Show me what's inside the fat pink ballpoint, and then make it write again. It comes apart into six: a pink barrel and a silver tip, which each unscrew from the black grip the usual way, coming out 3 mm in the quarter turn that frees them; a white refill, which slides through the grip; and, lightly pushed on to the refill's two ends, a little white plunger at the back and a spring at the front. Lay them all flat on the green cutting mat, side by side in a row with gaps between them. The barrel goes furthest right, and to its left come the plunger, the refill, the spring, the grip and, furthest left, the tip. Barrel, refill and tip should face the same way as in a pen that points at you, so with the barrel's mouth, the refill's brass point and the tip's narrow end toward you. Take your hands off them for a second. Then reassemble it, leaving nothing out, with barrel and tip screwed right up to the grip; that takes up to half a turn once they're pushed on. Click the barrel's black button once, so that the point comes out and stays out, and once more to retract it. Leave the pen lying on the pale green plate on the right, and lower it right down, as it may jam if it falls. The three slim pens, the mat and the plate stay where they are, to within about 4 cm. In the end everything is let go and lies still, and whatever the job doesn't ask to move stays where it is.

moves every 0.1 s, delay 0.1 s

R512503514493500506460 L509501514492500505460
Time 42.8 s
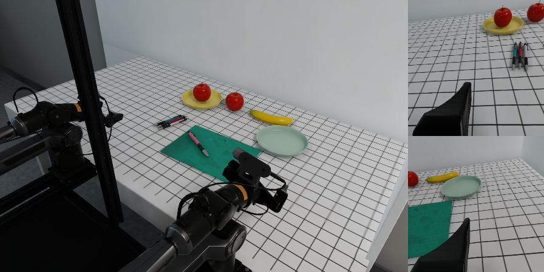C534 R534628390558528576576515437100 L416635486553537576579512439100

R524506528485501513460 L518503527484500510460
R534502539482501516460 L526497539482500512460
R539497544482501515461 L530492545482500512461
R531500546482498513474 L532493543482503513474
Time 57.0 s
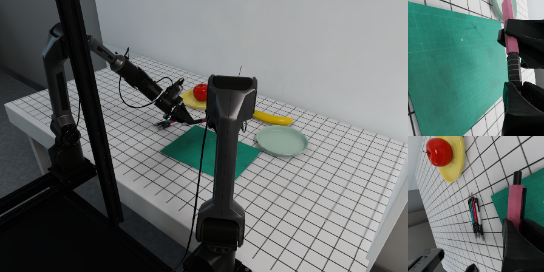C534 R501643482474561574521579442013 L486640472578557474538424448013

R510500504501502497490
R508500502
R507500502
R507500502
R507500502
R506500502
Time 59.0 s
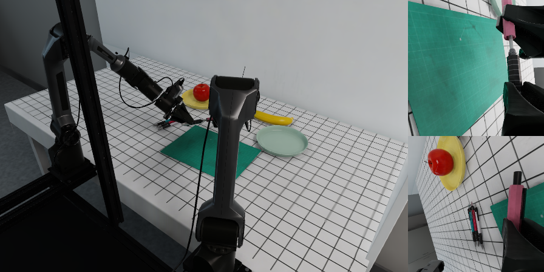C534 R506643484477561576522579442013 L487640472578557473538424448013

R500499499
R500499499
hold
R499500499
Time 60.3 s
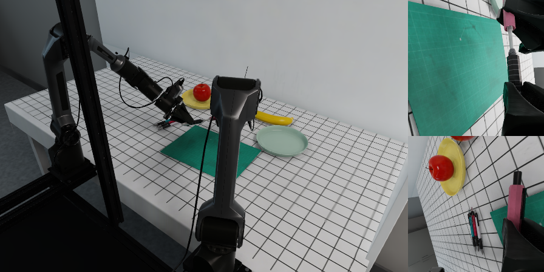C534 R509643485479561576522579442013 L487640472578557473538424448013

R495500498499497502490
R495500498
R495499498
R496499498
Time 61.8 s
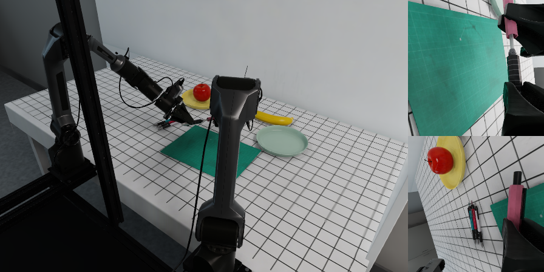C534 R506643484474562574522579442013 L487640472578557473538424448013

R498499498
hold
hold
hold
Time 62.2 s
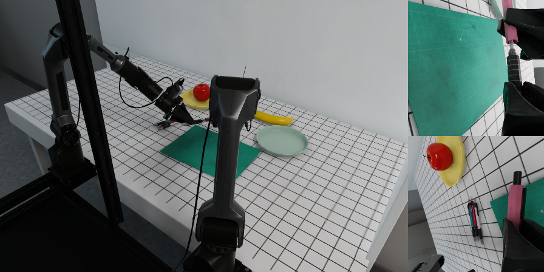C534 R505642483474562574522578442013 L487640472578557473538424448013

hold
hold
R498499499
R496499498
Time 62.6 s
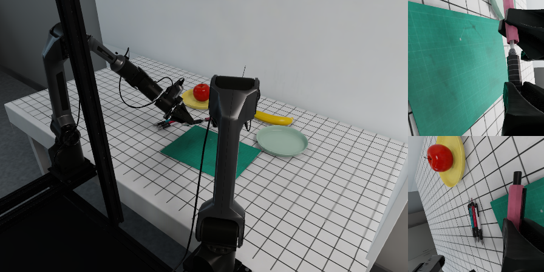C534 R505642483475562574522579442013 L487640472578557473538424448013

R494499497
R494499496
R496499497
R498499499
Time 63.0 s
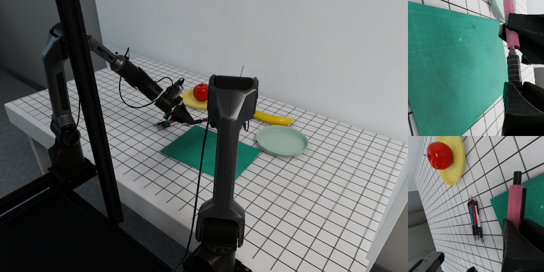C534 R503642482475562574522579442013 L487640472578557473538424448013

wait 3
R499500500
R499501501
R499501500
R498501499
R498501499
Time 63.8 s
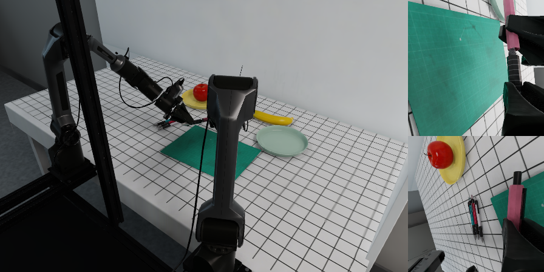C534 R503642482475562575522579442013 L487640472578557473538424448013

R497501498
R496501498
R496501498
R497501498
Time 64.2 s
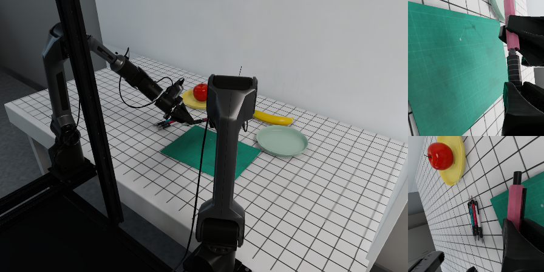C534 R503642481476562575522579442013 L487640472578557473538424448013

R496501499
R497501499
R496501499
R497501499
R497501499
R497500499
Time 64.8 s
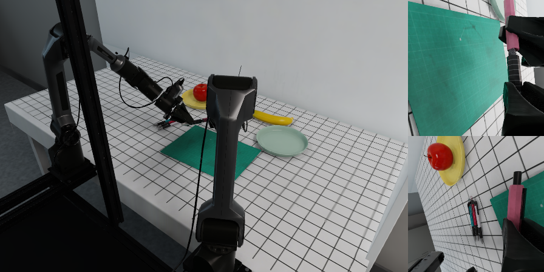C534 R503642481477562575522578442013 L487640472578557473538424448013

R498500499
hold
R499500499
hold
R498500499
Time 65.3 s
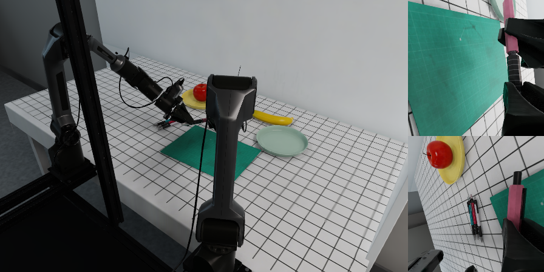C534 R502642481476562575522578442013 L487640472578557473538424448013

R498500498
R498500498
R498500499
R498500499
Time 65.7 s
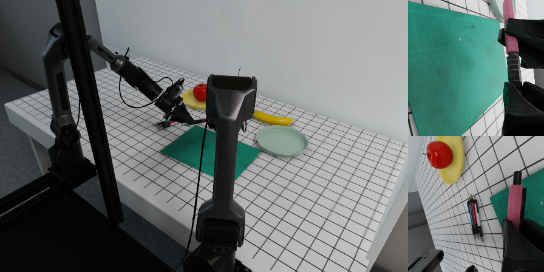C534 R502642481476562575522579442013 L487640472578557473538423448013

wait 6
R499500501
R500501502
R502501503
R505501505
R508501506
R510501507
R508501506
R511501507
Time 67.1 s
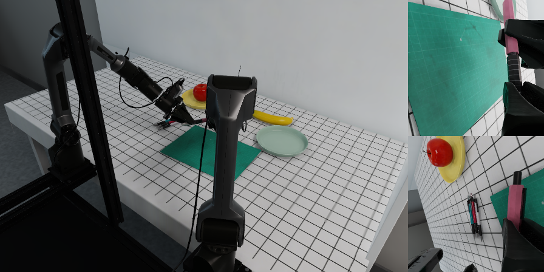C534 R502642481475562574523579443013 L487640472578557473538424448013

R514501508
R513501507
R513501506500503500490
R513501506500504500490
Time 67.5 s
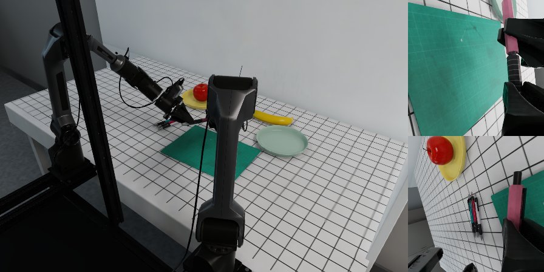C534 R502642482473562574524579443013 L487640472578557474538424448013

R513501506500504500490
R513501506500503499490
R513501506500503499490
R510501504
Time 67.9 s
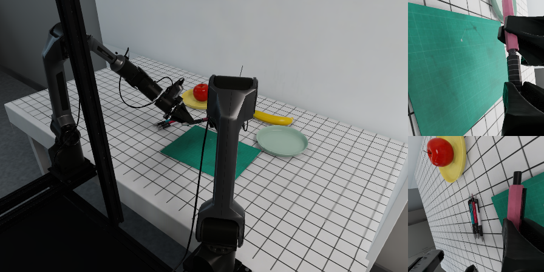C534 R503642483474562574523579443013 L486640472578557474538424448013

R506502502
R503502501
R502501500
hold
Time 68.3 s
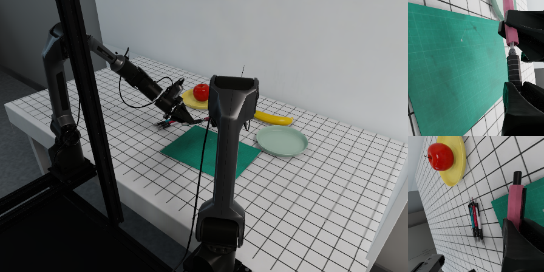C534 R504642483475562575522579442013 L486640472578557474538424448013

hold
R501501500
R501501501
R504501503
R507501504
R506500504
R504500503
hold
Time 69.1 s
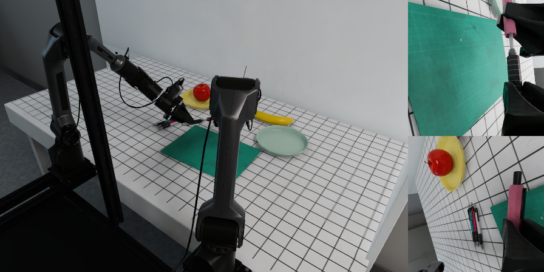C534 R507643485476562575522578442013 L487640472578557473538424448013

R500500500
hold
R500500499
hold
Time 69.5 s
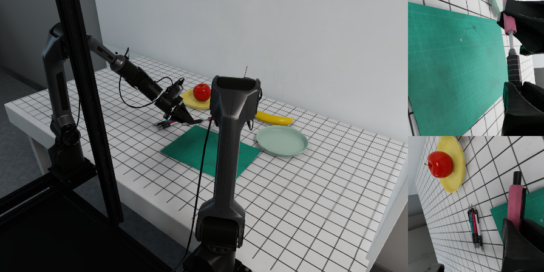C534 R508643485477562575522578442013 L487640472578557473538424448013

R499501499
R498501500
R498501501
R497500501
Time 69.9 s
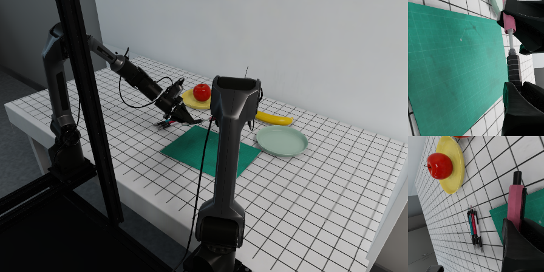C534 R509643485477562575522578442013 L487640472578557473538424448013

R498499501
R499499500
R500499500
hold
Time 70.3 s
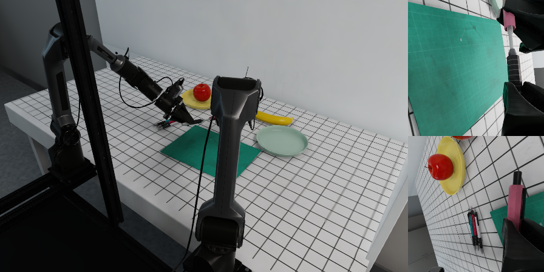C534 R509643486477562575522578442013 L487640472578557473538424448013

R497500500
R496500499
R496500499
R496500499
R496500499
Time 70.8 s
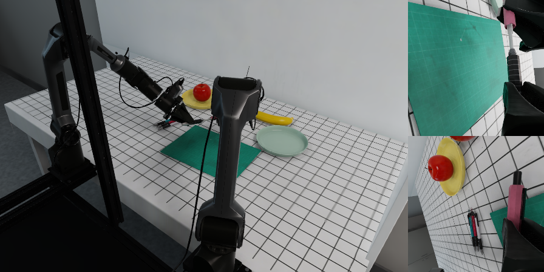C534 R510643486477562575522578442013 L487640472578557473538424448013

R497500499
R498500500
hold
hold
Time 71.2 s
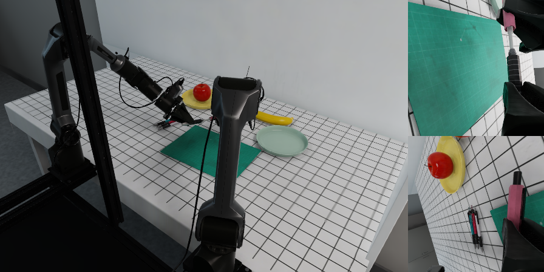C534 R509643486476562575522578442013 L487640472578557473538424448013

hold
R504500502 L499500500
R509501505 L499500499
R513502506 L497500498
R514502505499500499490 L494500497501501500490
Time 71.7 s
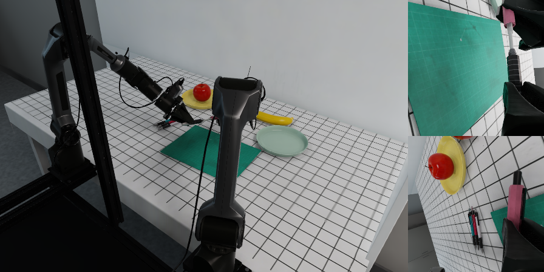C534 R511643487476562575522579442013 L486640472578557473538424448013

R513505496495498495490 L492501498506506500490
R511508487492495491490 L490502500511510500490
R510512471485491484490 L490505505520518499490
R509514459480488478490 L491506510526523499490
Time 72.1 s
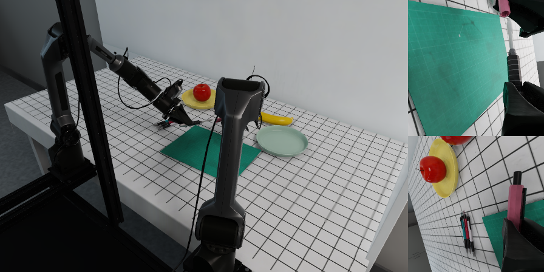C534 R515646485477568570530573438013 L484641470576559471534427441013

R508514447476486472490 L493507516533529498490
R507515440473484469490 L494509519536532499490
R505518438473483469490 L494511520537534499490
R506521437473484469490 L494512521538535499490
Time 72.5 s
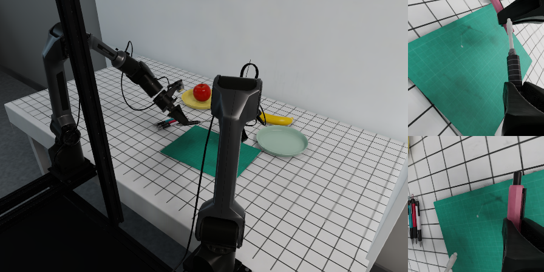C534 R517651468490589544559541430013 L483642474568567469507452412013

R506522448478487474490 L494512521538535499490
R505522459483490479490 L495512522538534499490
R503521474489494487490 L497509518527522499490
R501520485494496492490 L499506513515511500490
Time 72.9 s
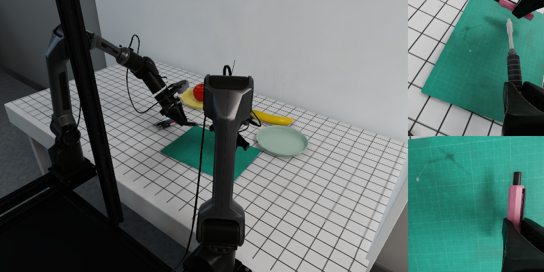C534 R518658451510597520576505436013 L481645478558577472469489406013

R500519492497499497490 L501504509506503500490
R499518496 L502502508504500500490
R498512500 L502502507503499500490
R497507501 L502502507
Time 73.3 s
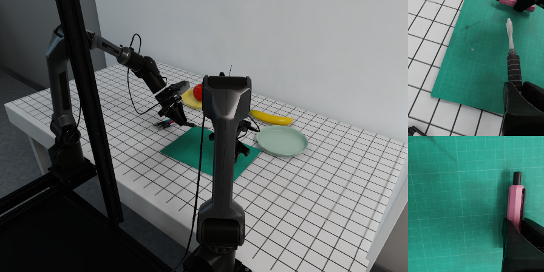C534 R519663448514598515578499437013 L480645480556578474463495407013

R497504501 L502501506
R497503501 L502501504
R498503501 L501500502
R498503500
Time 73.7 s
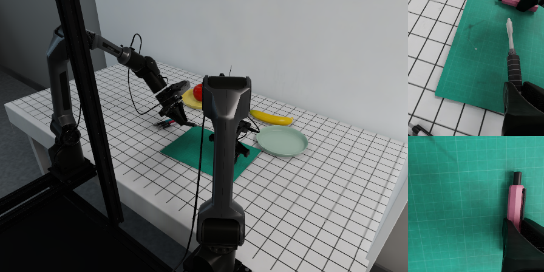C534 R519664448514598515577499437013 L481646481556579475463497407013

R498502500
R499502500
hold
hold
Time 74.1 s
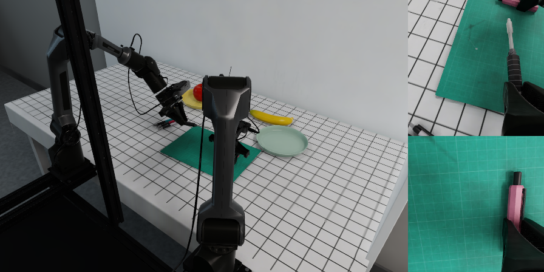C534 R519664448514598516577499437013 L481646481556579476463497407013

R499501500500499500514
R499501500500499500512
R499501500500500500509
hold
hold
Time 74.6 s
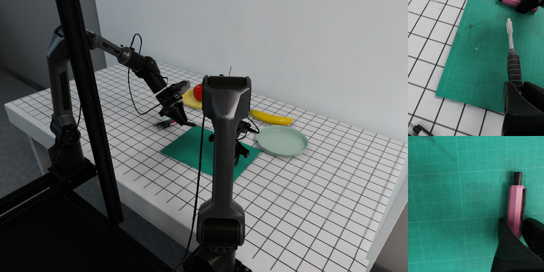C534 R519664448514598516577499437024 L481646481556579476463497407013

hold
R499489500500498500500 L500500499
R499478500500497499500 L499500498
R496472502501490497500 L499501498500501500490
R495467505502485496500 L498501498
R493470508504476494500 L497500497
R493473510505469492500 L497501497500501500490
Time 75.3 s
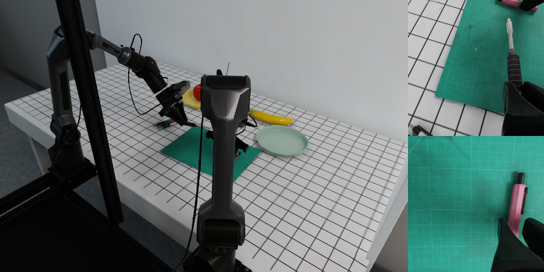C534 R517660449514597519582499443024 L481646481556579476463497407013

R491476511505464490500 L496501496500502500490
R490479511506461489500 L496501495
R489480513507460488500 L495501494499502500490
R489481513507459488500 L494500493499502500490
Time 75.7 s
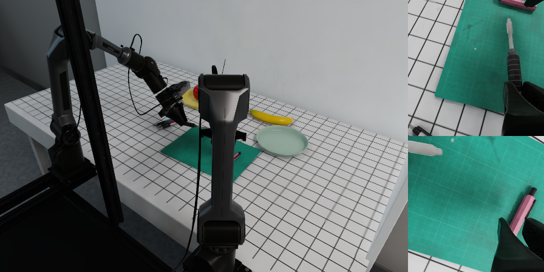C534 R514654452513595529598492482024 L481646481556579475462498408013

R489480514507459488500 L494500492499503500490
R489480514507459489500 L494499491499503500490
R488479514507459489500 L495499490499503500490
R486480513507460490500 L497499489498503500490
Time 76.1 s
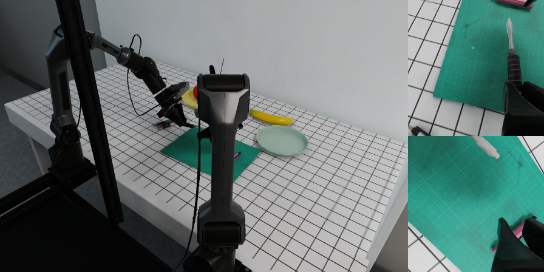C534 R510650456508592539594480528024 L480646480556579475460499408013

R485480513508460490500 L500499488498503500490
R486479513508460491500 L503499488
R488481513507462491500 L506499488
R490481513507465492500 L509499489
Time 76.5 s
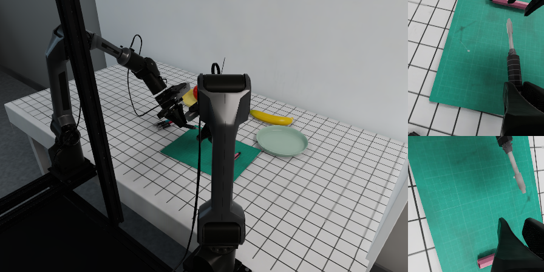C534 R504647459496589545569470566024 L480646477555579473457499410013

R491484515507472493500 L507499493
R493489516506477495500 L504500497
R495497515504486497500
R497503514503493499500
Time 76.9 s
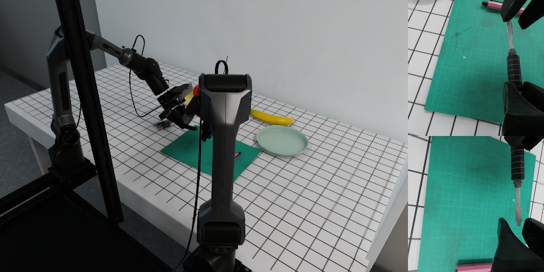C534 R501645463487588546544463582024 L482646475555579472456499410013

R499501511503498500500
R501497508
R501493507
R500492505
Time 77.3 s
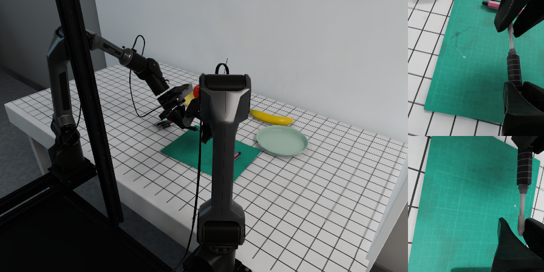C534 R500648465486587546538462584024 L482646475554579472456498410013

R500493504
R501493504
R501493504
R501494504
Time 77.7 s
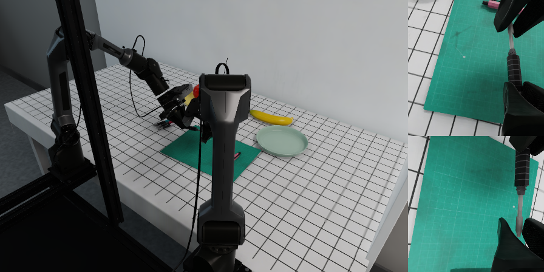C534 R500647465485587547538461584024 L482646475554579472457498410013

R501496502
R501497500
hold
hold
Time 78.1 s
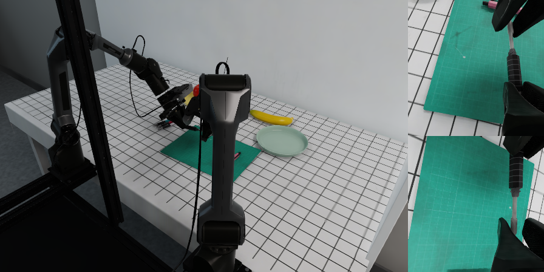C534 R500646466485587548538460583024 L482646475555579472457498410013

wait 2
R501499499
R502499499
R502499499
hold
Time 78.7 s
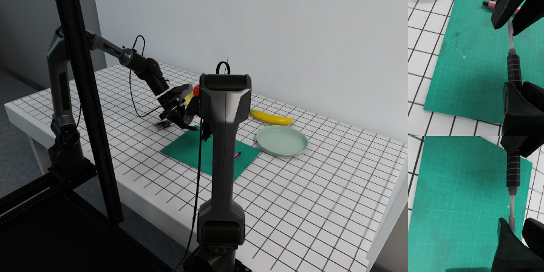C534 R501646466485586548539460583024 L482646475555579472457498410013

hold
hold
hold
R500501499499499500495
R500500499499500500495
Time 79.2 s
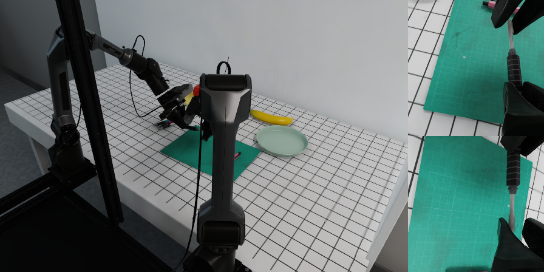C534 R501646466485586548539460583023 L482646475555579472457498410013

R500500500500500500492
R500500500500500500492
R500500500500500500493
R500500500500500500495
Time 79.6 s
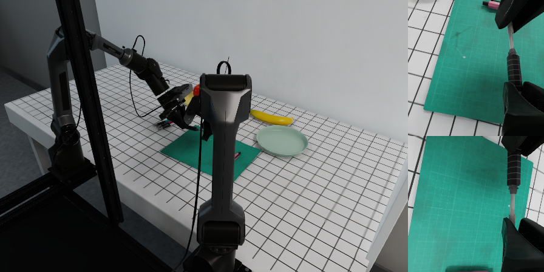C534 R501646466485587548538461584012 L482646475555579472457498410013

R500501500500500500495
R500500500500500500495
R500500500500500500495
R500500500500500500495
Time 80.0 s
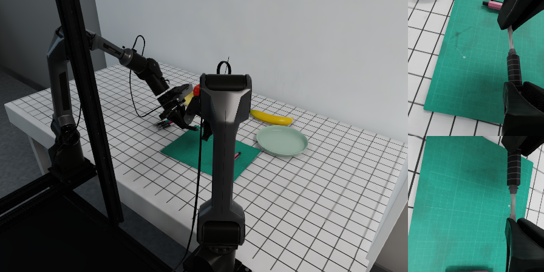C534 R501646466485587548538461584006 L482646475555579472457498410013

R500500500500500500495
R500500500500500500506
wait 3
R505501498
R511501495
R515501493500501500500 L497500502
R516502491499503500500 L494500504502501500490
R514504491499510503500 L495499514508503500490
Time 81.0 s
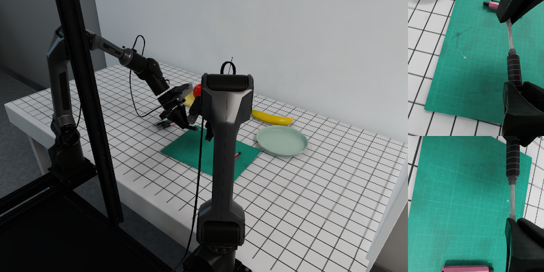C534 R504645465485586548539460583006 L483646475555579472457498410013

R512506491498517505500 L496497523515505499490
R511508492498529509500 L502494539527508498490
R511509494498538510500 L508490551536510497490
R509510495498545512500 L515486560544513496490
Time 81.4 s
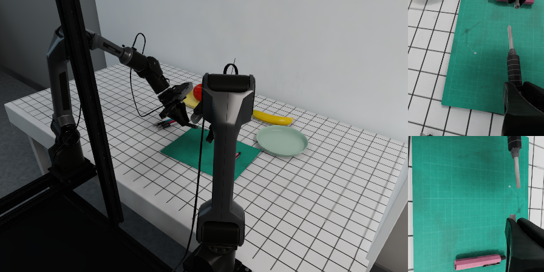C534 R508647462490587548559466573006 L483646482554582482452513413013

R506510495498549513500 L518485565549514496490
R506510495498551513500 L514489544535511498490
R506512493498551514500 L507495523519507499490
R507515492496551514500 L502499507507503500490
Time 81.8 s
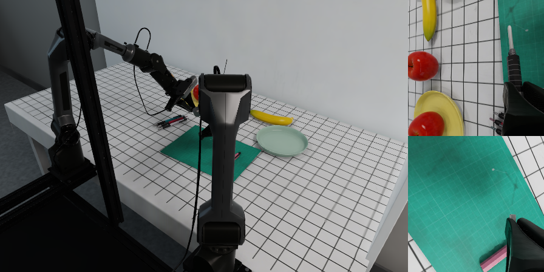C534 R511649460506588547592477530006 L488642500558581511444549433013

R507515492496551514500 L501500502503502501490
R506515492496550513500 L500499501
R506515492496549513500
R505518493496542511500
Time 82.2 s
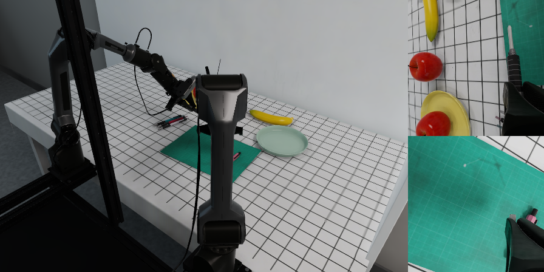C534 R512652458516591539598491481006 L488642501558581512442551436013

R504522494496536509500
R501525495497524506500
R500526495498516504500
R499524497498508502500
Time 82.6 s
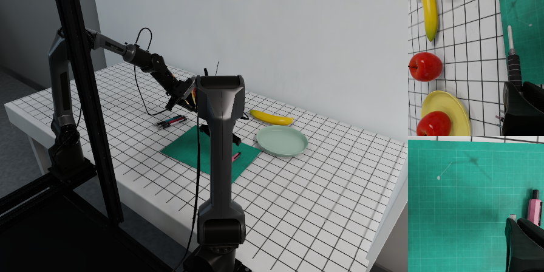C534 R514658457521594528581499441006 L488642501557581513442551437013

R499522498499503501500
R499516499
R499511499
R499508499
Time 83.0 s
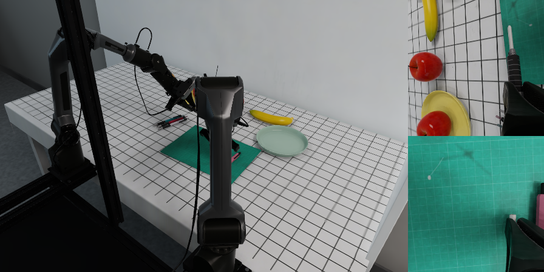C534 R513662456521594526577500437006 L488642501557581513442551437013

R499507498
R500507498
R500506499
R500503499
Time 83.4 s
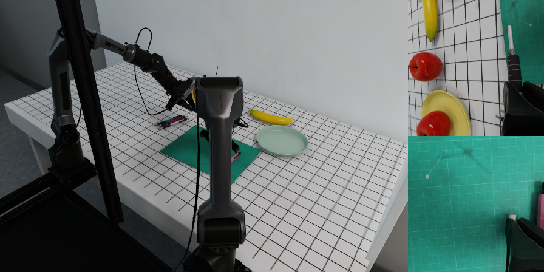C534 R513663456521594526577500437006 L488642501557581513442551437013

hold
hold
hold
hold
R500500500500500500521
